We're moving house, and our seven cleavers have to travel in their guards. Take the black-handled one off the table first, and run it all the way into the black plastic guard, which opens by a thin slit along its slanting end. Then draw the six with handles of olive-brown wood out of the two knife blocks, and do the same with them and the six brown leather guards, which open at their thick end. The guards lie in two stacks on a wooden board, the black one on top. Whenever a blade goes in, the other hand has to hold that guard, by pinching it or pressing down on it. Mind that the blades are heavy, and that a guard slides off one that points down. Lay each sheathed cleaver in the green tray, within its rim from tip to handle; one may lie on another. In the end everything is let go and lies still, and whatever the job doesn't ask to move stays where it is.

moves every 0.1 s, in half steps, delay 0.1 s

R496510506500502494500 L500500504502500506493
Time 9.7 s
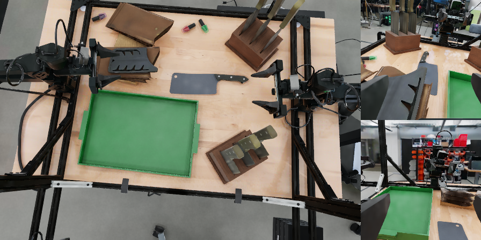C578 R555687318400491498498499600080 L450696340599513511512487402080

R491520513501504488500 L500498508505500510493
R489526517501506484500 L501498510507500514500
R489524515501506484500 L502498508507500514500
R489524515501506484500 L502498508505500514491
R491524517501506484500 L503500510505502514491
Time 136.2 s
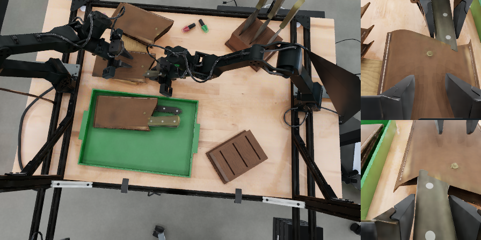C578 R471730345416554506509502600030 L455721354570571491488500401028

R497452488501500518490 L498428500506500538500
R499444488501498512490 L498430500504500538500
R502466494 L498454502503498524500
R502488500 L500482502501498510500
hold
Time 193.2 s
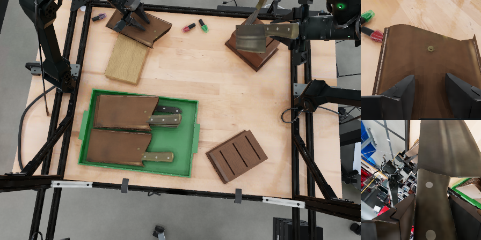C578 R560657351426559532510556418030 L467722391569562462452501412028

R457538521537472482490
R455544519541470481490
R453548517543468481490
R455550515543468479490
R455554511545466477490
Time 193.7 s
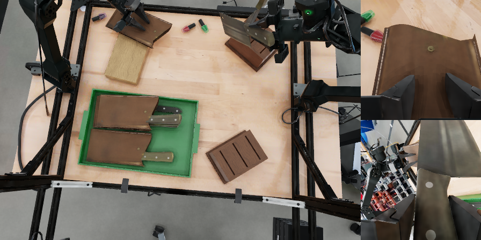C578 R549668355427560532538575447030 L467722391569562462452501412028

R454556509547464477490
R456558507549464479490
R460562502549464477490
R464562498549464477490
R466562496549464477490
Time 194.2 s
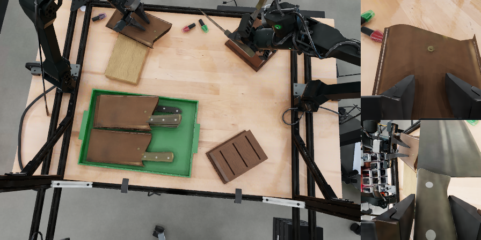C578 R539683357428561533563577495030 L467722391569562462452501412028

R470562494547464477490
R476560494547464477490
R479560489547464477490
R483558489545466479490
R487556487543468479490
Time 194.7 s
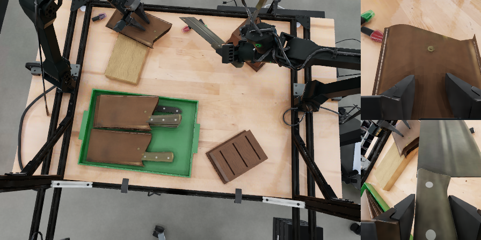C578 R532698354429561534570556545030 L467722391569562462452501412028

R489552487541470481490
R493546488539472482490
R495544486535474482490
R497538488533476484490
R499534490529478486490
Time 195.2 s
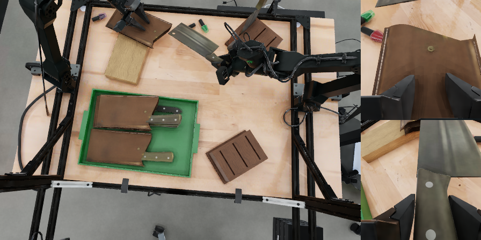C578 R530710351429561536560524576030 L467722391569562462452501412028

R501528490525480488490
R501524492521484491490
R502518494518488493490
R502512496514492495490
R502508498508496496490
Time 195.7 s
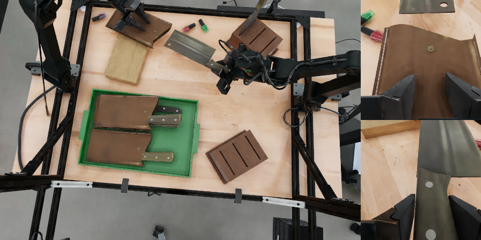C578 R531717348429560537549504587030 L467722391569562462452501412028

R500504500
hold
hold
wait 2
R494500504
R490502507
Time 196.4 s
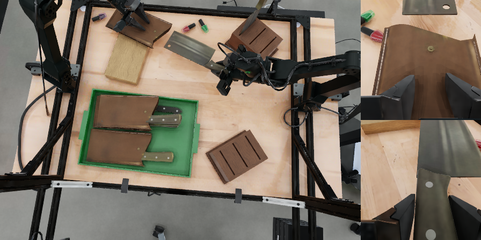C578 R530717348429560537547501588030 L467722391569562462452501412028

R487504509
R485502509498500498490
R481502511
R477500513
R481502511
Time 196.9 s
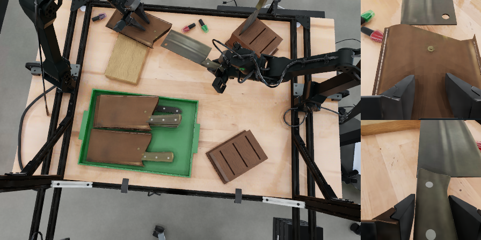C578 R527718351430561537548502588030 L467722391569562462452501412028

R479500511
R477502513
R475502516
R473502516
R473500514
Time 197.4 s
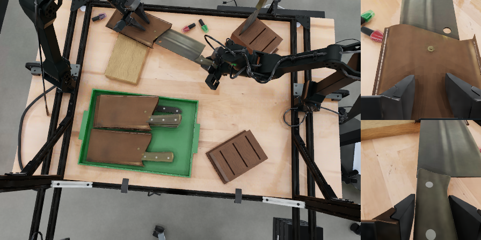C578 R521719354430561537548502588030 L467722391569562462452501412028

R475502514
R475502514
R483502509
R483502509
R479502511
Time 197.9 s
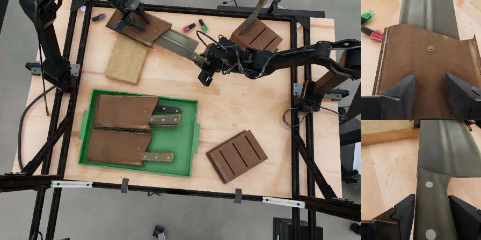C578 R515719357430562537548502588030 L467722391569562462452501412028

R475500516
R475502516
R475502516
R475504514
R475504514
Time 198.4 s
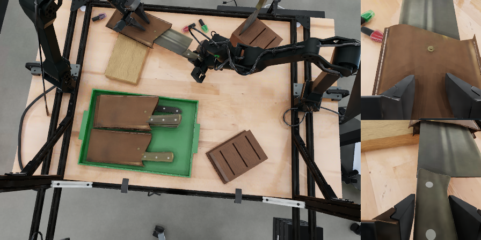C578 R509720361430561537548502588030 L467722391569562462452501412028

R475502514
R483500509
R483500511
R479504513
R475504514500500502490
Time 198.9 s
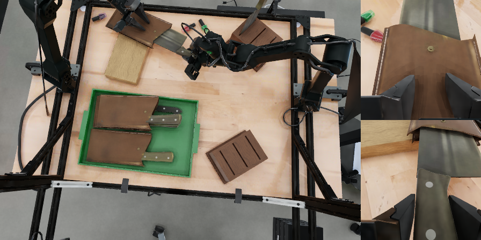C578 R503721364430561537548502588030 L467722391569562462452501412028

R475504516
R475504514
R473502516
R475502516
R475502514
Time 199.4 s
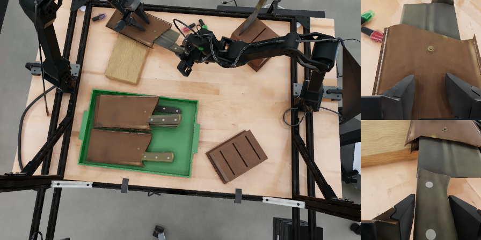C578 R497722367430561537548502588030 L467722391569562462452501412028

R483500511
R483502509
R479504511
R475502514
R475502516
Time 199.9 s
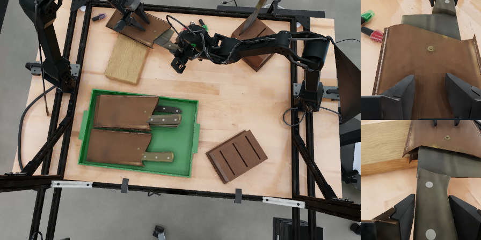C578 R491722370430561537548502588030 L467722391569562462452501412028

R477504515
R475502516
R475502516
R475502516
R484502507
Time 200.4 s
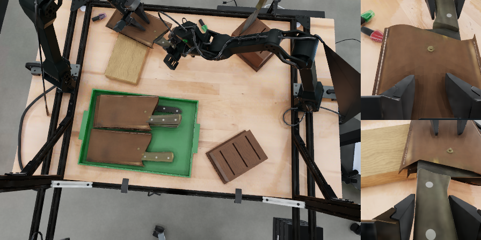C578 R485723374430561537548502588030 L467722391569562462452501412028

R485502511
R479502511
R483500509
R488502507
R489502509
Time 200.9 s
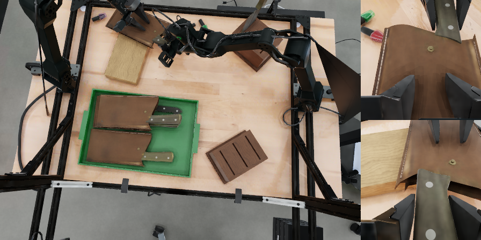C578 R481724376430561537548502588030 L467722391569562462452501412028

R492502504
hold
hold
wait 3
L500490500
L500478500502500502500
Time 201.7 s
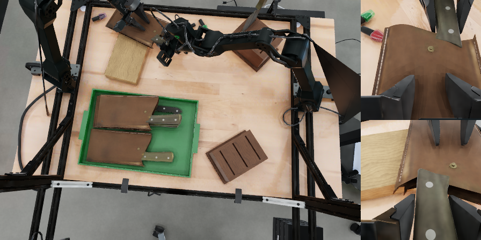C578 R479724377430561537548502588030 L467722391569562462452500412028

L500468502502500504500
L502472502
R498484500506500508490 L498468504509500511500
R498468504511500515490 L492458506515500523500
R500452502509500513490 L490450507520500531500
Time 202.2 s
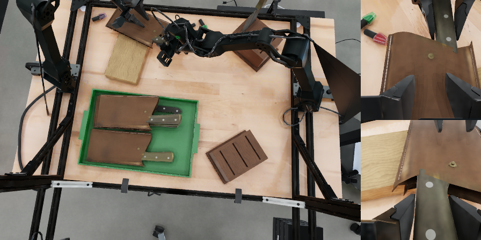C578 R479723377428559538548502588030 L467716392564568464451500413028

R502442500505500510490 L488452505520500533500
R500462500 L492466504515500523500
R500486500 L496478504509500511500
L498486504504500506500
L498488502504498506500
